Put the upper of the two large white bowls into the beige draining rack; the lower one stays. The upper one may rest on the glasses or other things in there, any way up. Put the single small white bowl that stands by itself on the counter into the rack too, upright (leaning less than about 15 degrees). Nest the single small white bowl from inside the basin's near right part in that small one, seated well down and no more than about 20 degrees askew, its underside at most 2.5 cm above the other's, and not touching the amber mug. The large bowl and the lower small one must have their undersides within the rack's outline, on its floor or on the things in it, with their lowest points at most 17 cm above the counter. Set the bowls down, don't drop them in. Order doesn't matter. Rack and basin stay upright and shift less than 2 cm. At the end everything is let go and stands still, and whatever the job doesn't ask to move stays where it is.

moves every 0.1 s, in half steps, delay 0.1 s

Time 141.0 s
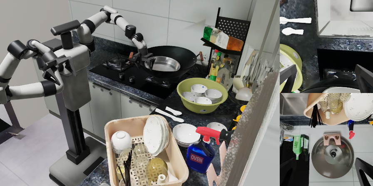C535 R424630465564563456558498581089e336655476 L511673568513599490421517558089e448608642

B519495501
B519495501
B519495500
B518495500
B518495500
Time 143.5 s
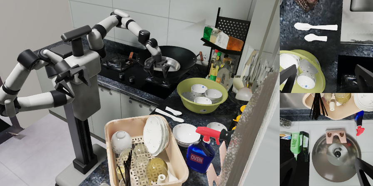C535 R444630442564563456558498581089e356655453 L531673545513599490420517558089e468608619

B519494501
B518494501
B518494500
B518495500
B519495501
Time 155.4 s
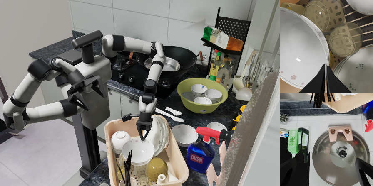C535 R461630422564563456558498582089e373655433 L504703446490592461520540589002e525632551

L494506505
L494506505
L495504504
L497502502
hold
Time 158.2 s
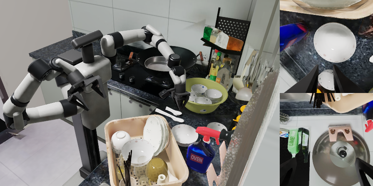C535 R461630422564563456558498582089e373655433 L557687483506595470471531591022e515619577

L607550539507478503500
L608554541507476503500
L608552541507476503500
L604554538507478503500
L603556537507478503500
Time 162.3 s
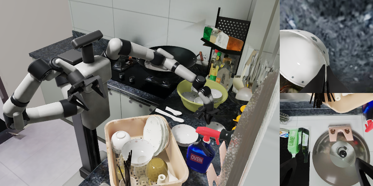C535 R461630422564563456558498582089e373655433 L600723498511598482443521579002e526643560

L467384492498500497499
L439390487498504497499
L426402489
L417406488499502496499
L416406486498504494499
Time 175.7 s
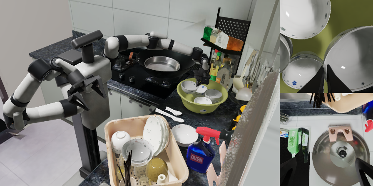C535 R461630423564563456558498582089e373655433 L595699564478598501402478504004e518626576

L447428412500508500497
L441440407497508500497
L442440409497506500497
L443442410499506498497
L442442406499506498497
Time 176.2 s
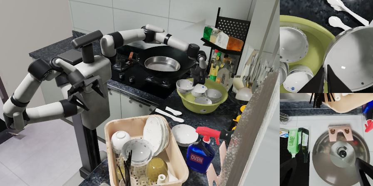C535 R461630423564563456558498582089e373655433 L581687540478598503403478512004e513617577

L437444402497508500497
L435446399497510500497e489460471
L438446399498508501497e490460463
L444444398498508497497
L440444395496510498497
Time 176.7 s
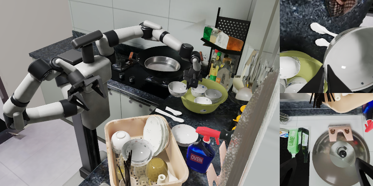C535 R461630422564563456558498582089e373655433 L566677516478598505404478519004e512610570

L433452396497510500497
L434460397498508501497
L431464394498510501497e495470435
L430472392498510501497e490470428
L436474393498510497497
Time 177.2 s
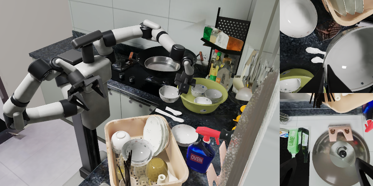C535 R461630422564563456558498582089e373655433 L549670489477597506407477528004e513606556

L438484397499510498497
L437490395497510500497
L434498395497508500497
L433506396498508501497e482496410
L432518399e477502406
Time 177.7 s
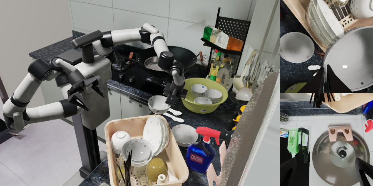C535 R461630422564563456558498582089e373655433 L533669462478597506410477536004e511606536

L435516399
L433518396499502498497
L434526397
L439534408500502500497
L443532413
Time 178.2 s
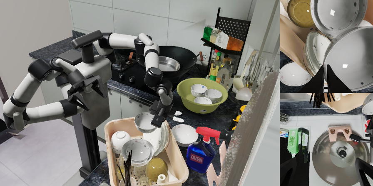C535 R461630422564563456558498582089e373655433 L519675439479597507411478539004e505610514

L455534431500502500497e450522427
L463538445e452522441
L477536465
L488532477
L500516490
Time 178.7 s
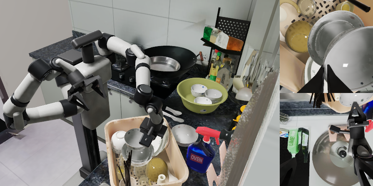C535 R461630422564563456558498582089e373655433 L509686424479597508411477540004e496617499

L505502497
L506494501
L507492500
L506492501
L504494499
L506494501
L503494500
L506494501
L502496499
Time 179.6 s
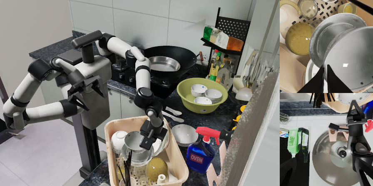C535 R461630422564563456558498582089e373655433 L510687424479597508411477539004e497619499

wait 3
L502518506493498493497
L505538511486498483497
L504550516490496490497
L509552516495494496497
L506542508
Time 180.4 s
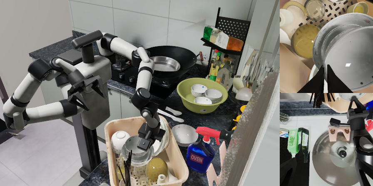C535 R461630422564563456558498582089e373655433 L512694425489599498409491540004e503622502

L495538506
L496528505
L495522503e497504495
L494514502e494498495
L497506502
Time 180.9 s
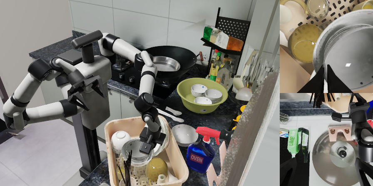C535 R461630422564563456558498582089e373655433 L512701426488599499408489539004e506626503

hold
hold
hold
L497500500500502500514
L498500501500502500508
L498500501502500499505
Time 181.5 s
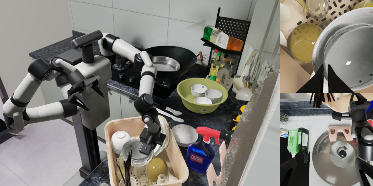C535 R461630422564563456558498582089e373655433 L512700426488599498408490539009e505626503

hold
hold
hold
L504478502
L505458504
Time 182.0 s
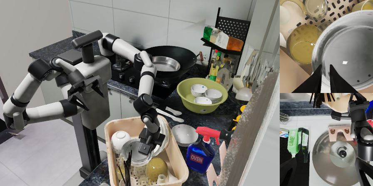C535 R461630422564563456558498582089e373655433 L511699425488599498409490540012e505624504

L502432513
L503418525
L497408544501500502534
L495406558500498500534
L494416563500498500520
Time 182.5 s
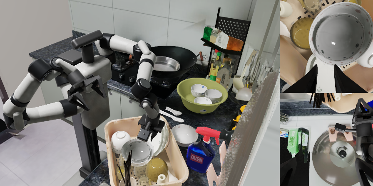C535 R461630422564563456558498582089e373655433 L509680433488599499409490541042e504613510

L497422564
L496440552e487444551
L496452540e481450538
L502474520
L502492506
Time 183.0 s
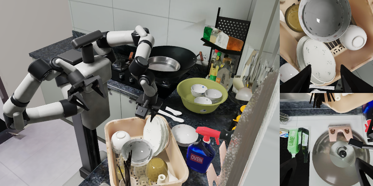C535 R461630422564563456558498582089e373655433 L508666444488599498409490540044e503602521

hold
hold
hold
hold
hold
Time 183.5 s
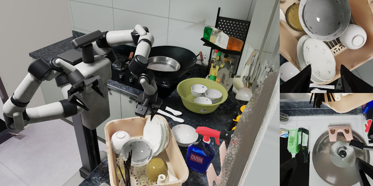C535 R461630422564563456558498582089e373655433 L508667444488599499409490540044e503601522

hold
hold
hold
hold
hold
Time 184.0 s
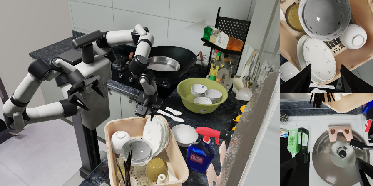C535 R461630422564563456558498582089e373655433 L508667444488599499409490540044e503601522

hold
hold
hold
hold
hold
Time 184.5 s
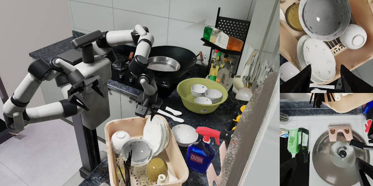C535 R461630422564563456558498582089e373655433 L508667444488599499409490540044e503601522

done
